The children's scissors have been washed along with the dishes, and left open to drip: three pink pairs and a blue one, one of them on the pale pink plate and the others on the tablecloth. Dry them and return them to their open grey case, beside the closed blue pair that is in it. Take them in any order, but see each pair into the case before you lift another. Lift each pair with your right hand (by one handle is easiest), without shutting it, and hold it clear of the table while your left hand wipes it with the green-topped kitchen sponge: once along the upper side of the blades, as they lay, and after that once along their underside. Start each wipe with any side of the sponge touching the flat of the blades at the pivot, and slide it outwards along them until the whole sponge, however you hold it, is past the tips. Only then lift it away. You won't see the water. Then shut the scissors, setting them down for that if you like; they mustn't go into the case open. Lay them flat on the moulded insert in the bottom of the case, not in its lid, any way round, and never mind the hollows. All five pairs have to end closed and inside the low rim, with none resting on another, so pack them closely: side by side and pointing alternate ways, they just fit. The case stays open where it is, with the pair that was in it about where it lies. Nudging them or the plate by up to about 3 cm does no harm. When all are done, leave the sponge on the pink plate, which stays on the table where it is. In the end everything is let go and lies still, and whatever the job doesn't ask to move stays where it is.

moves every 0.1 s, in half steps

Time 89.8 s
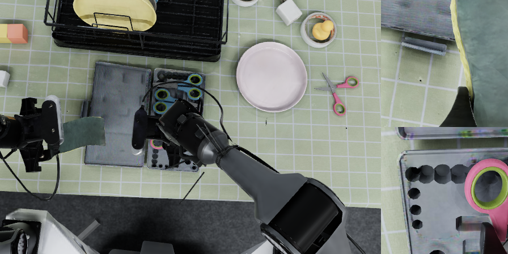C579 R508705277503600499506501600026 L446695276534594505511501401053

R500520502
R500514502
R502514500
R502514500
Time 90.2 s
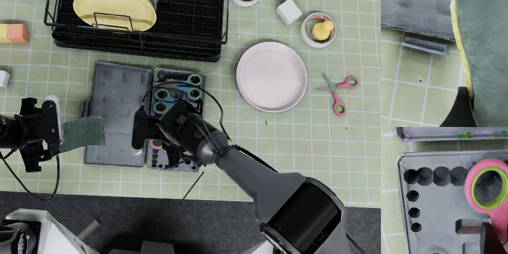C579 R508706277502600499506501600026 L446695276534594505511501401053

R502514500
R502510500
R502506500
hold
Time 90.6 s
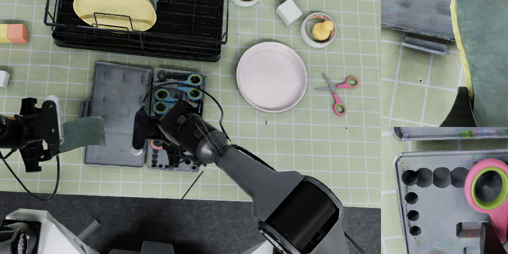C579 R508708277502600499506501600026 L446695276534594505511501401053

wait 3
R500504500
R500506502
R500504502
hold
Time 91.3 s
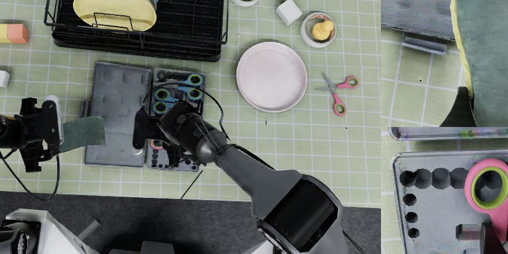C579 R508708277502600498506501600026 L446695276534594505511501401053

hold
hold
R500500500502500498514
R500500500502500498511
R500500500502500500509
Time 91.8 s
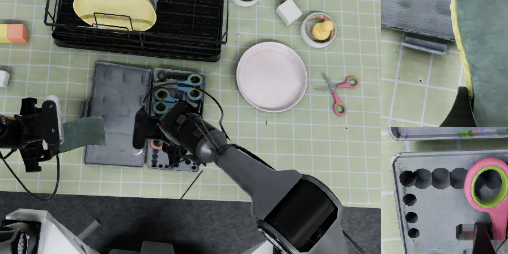C579 R508708277502600498506501600037 L446695276534594505511501401053

hold
hold
hold
R500484500
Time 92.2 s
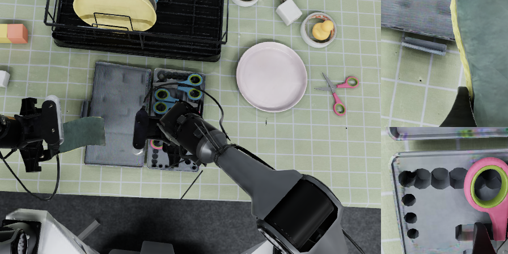C579 R508709277502600499507501600037 L446695276534594505511501401053

R500468500
R529448505500506500510
R555432513498512502510
R603444522498524504505
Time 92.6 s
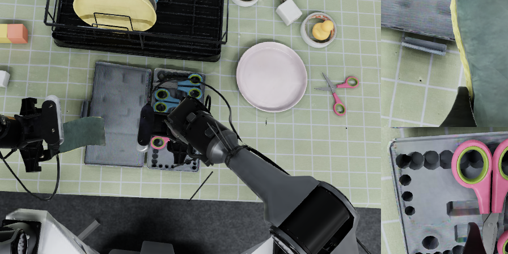C579 R513701279501600500511500599046 L446695276534594505511501401053

R637464525497532506500
R655482525495534507500
R655486527497534508500
R650488532501534510500
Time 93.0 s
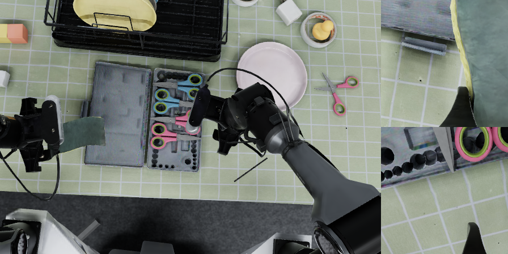C579 R539698283499600497531503595046 L446695276534594505511501401053

R648488532503534510500
R648492532505536510500
R650494532505536510500
R650498534507534509500
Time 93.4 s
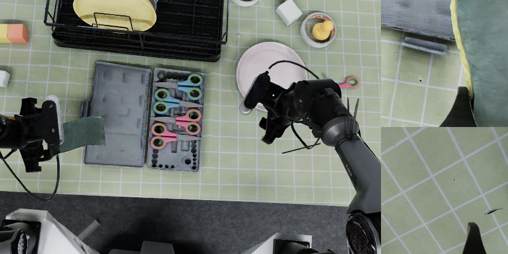C579 R565698288495600499551503586046 L446695276534594505511501401053

R650500534507534509500
R650504536509534507500
R651508540509534507500
R649510542511534505500
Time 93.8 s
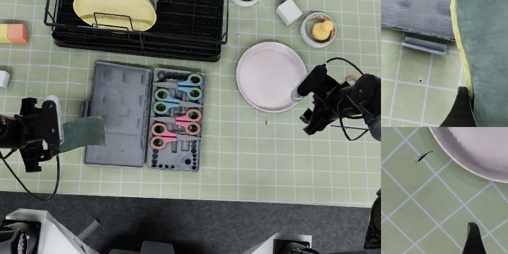C579 R590699293491600504567503574046 L446695276534594505511501401053

R647510540511534505500
R626510536509530505500
R610508532508526503500
R575504523506518503500
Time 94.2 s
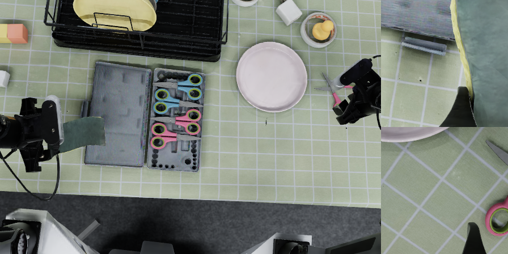C579 R611702298492599510579501561046 L446695276534594505511501401053

R550502515504512504500
R523498512502504504500
R509498507
R498496504
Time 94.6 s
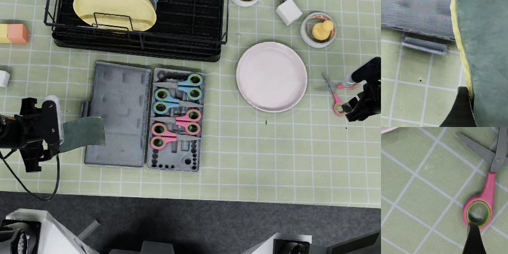C579 R616702299492599511581500558046 L446695276534594505511501401053

R498496502
R498496502
R498496502
R498498502
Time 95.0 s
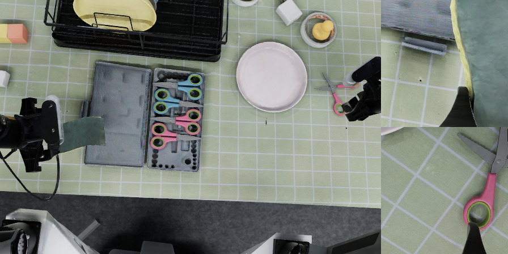C579 R616702299491599511581501559046 L446695276534594505511501401053

hold
hold
hold
R495518490502502500500
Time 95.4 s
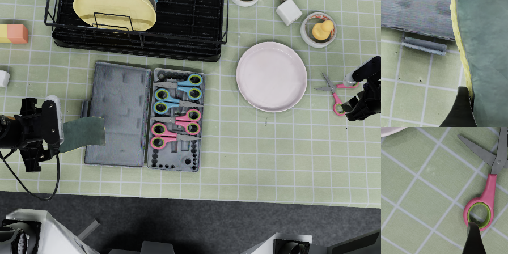C579 R616702299490599511581501559046 L446695276534594505511501401053

R488536483
R488556481
R493562487
R497554494
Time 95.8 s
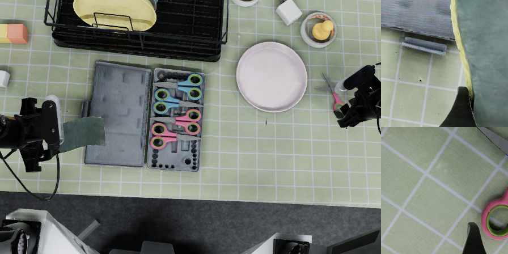C579 R614710297489599511581502558046 L446695276534594505511501401053

R498542498
R498524500
R498514500
R498508498
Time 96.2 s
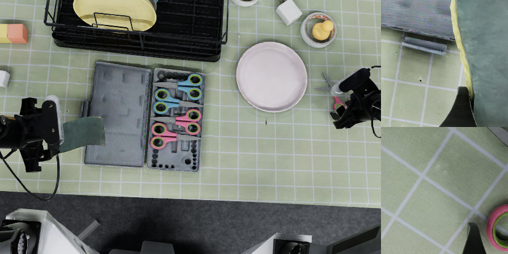C579 R614713297490599512582502558046 L446695276534594505511501401053

R498506496
R498506496
R498506496
R498504498
